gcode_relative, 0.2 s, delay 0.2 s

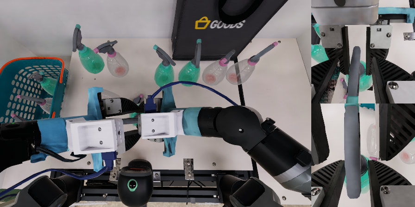R 209 17 189, 14 73 -67, 97 5 25, 31. L 194 27 240, 24 -69 -68, -96 -7 -28, 44. Camera 140 -26 583, 28 1 -96, 1 -100 -1

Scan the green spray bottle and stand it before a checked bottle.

T1 G91 G1 X0.4 Y0.0 Z0.0 A0.0 B0.0 C0.0 S0.0
T2 G91 G1 X-2.9 Y15.3 Z17.8 A-0.2 B-0.3 C0.9 S43.7
